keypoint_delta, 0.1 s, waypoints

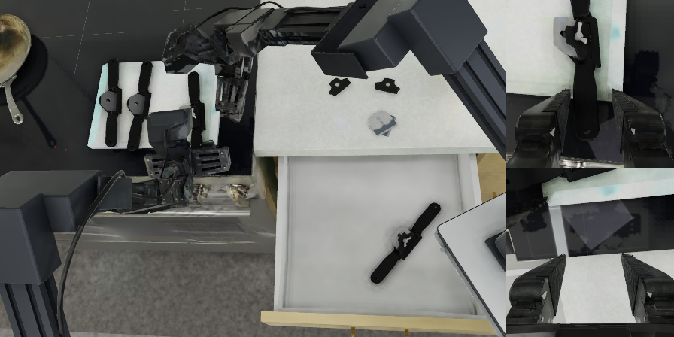R -150 780 435, -18 98 -4, 14 7 99, 57. L -237 823 377, -3 68 73, 100 0 4, 40. Camera 850, -15 92 36, 99 16 0

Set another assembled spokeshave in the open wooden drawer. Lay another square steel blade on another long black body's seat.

R551490498497503504526503506 L497499501502501501493501499
